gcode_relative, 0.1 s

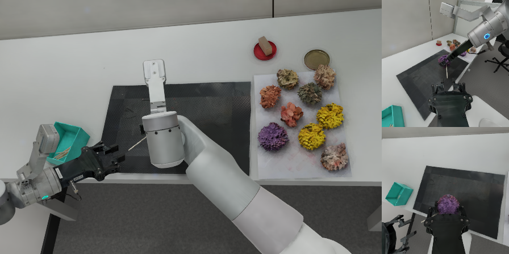R 526 57 113, 52 33 -79, 29 -94 -20, 52. L 439 143 133, 59 -69 -41, -72 -69 11, 27. Camera 155 -205 853, 43 22 -88, 10 -98 -19

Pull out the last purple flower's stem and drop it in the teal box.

T1 G91 G1 X0.0 Y0.0 Z0.0 A0.0 B0.0 C0.0 S10.9
T2 G91 G1 X4.7 Y-7.0 Z-3.6 A0.0 B0.0 C0.0 S27.6
